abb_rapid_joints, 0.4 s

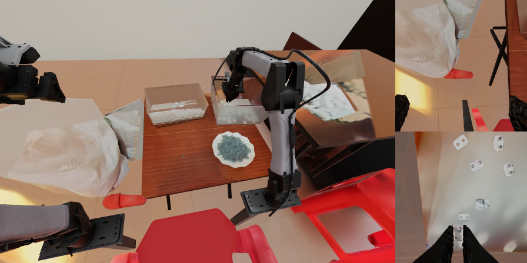R joints 3 134 122 -71 0 8, 482 -284 85, 12 1 -99, -10 -99 -2, 11. L joints 11 77 98 -85 7 11, 273 348 306, 44 -2 -90, -3 -100 1, 94. Camera -104 28 577, 62 -17 -77, -19 -98 7
T_ROB_R: MoveAbsJ [2.8,133.5,122.0,-71.5,0.1,8.3], vmax, fine, tool0;
T_ROB_R: g_MoveTo 11.4;
T_ROB_L: MoveAbsJ [11.4,77.4,97.9,-84.9,6.7,11.2], vmax, fine, tool0;
T_ROB_L: g_MoveTo 94.0;

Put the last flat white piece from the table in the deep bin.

T_ROB_R: MoveAbsJ [2.3,136.3,115.0,-60.5,-0.2,8.8], vmax, fine, tool0;
T_ROB_R: g_MoveTo 8.2;
